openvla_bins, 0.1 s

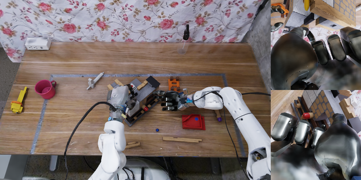R 95 26 1016, -95 -25 17, -2 -50 -87, 30, tips 1 -151 239, 2 -190 240, 9 -150 145, 31 -152 139, 49 -153 126. L -4 20 951, 48 -1 88, -49 -83 26, 0, tips -25 169 216, -27 176 217, -17 159 128, 3 163 122, 21 171 111. Camera 1041, 0 -49 -87

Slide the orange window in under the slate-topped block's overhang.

128 128 128 128 128 128 87 128 128 128 128 128 128 128 128 128 128 128 128 128 128 128 128 128 128 128 128 128 0 128 128 128 128 128 128 128 128 128 128 128 128 128 128 128
